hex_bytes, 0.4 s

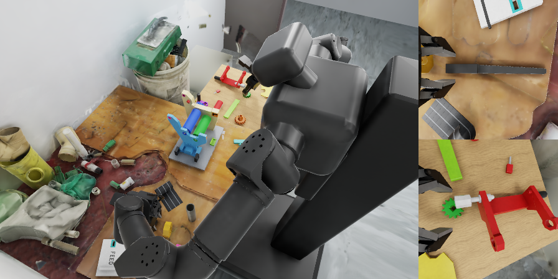R 219 1022 1050, -17 97 19, 74 0 67, 66. L -211 995 314, 4 100 -1, 27 0 96, 43. Camera 1028, 0 82 58, 100 0 0

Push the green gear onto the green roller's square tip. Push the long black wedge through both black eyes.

7F97F28A27EE7ED86065580180183E8008008009BC
